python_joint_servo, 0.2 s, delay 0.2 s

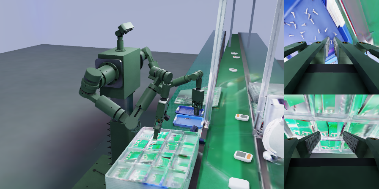R joints 156 -83 54 93 68 -141 -116, 413 -331 186, -15 -1 -99, 6 -100 0, 64. L joints -119 -97 103 -88 -1 118 -71, 534 390 19, 0 0 -100, 83 -56 0, 12. Torso joints 188. Base. Head 0 51. Camera 778 -1584 901, -32 88 -34, 94 34 0
right.servo_j([2.718, -1.452, 0.947, 1.617, 1.193, -2.467, -2.023])
right.gripper.move(0.064)
left.servo_j([-2.076, -1.688, 1.802, -1.536, -0.013, 2.053, -1.244])
left.gripper.move(0.012)
torso.move(0.188)
base.move(0.000, 0.000, 0.000)
head.move(0.000, 0.898)

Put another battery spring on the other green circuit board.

right.gripper.move(0.063)
left.servo_j([-2.076, -1.687, 1.803, -1.536, -0.015, 2.052, -1.238])
left.gripper.move(0.001)
